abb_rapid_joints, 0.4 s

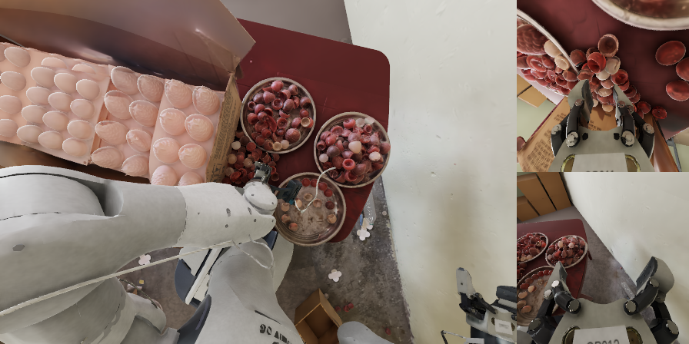R joints -80 -58 121 -130 -35 -8 79, 456 -350 297, 92 25 -29, 25 -97 -2, 126. L joints 145 67 -123 -122 3 10 -42, 375 181 59, 32 11 -94, -93 -16 -33, 37. Camera 389 200 704, -3 -2 -100, 53 -85 0
T_ROB_R: MoveAbsJ [-79.7,-57.6,120.7,-130.0,-34.7,-7.7,79.4], vmax, fine, tool0;
T_ROB_R: g_MoveTo 126.2;
T_ROB_L: MoveAbsJ [145.1,67.5,-123.2,-121.8,2.7,10.2,-42.0], vmax, fine, tool0;
T_ROB_L: g_MoveTo 36.7;

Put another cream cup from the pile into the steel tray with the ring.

T_ROB_L: MoveAbsJ [145.6,67.4,-122.9,-121.6,2.6,11.3,-41.4], vmax, fine, tool0;
T_ROB_L: g_MoveTo 29.1;
